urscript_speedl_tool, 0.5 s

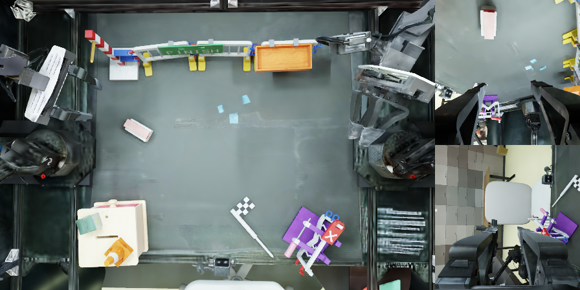R 220 479 24, -41 30 -86, -3 94 34, 26. L -290 631 109, 44 88 -16, 39 -3 92, 53. Camera 853, -3 100 2, 100 3 0

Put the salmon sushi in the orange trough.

speedl(in_tool([0.000, 0.000, 0.000, 0.00, 0.00, 0.00]), a=5) # right
rq_move(152) # right
speedl(in_tool([0.045, -0.081, 0.066, 0.12, -0.09, 0.18]), a=5) # left
rq_move(38) # left
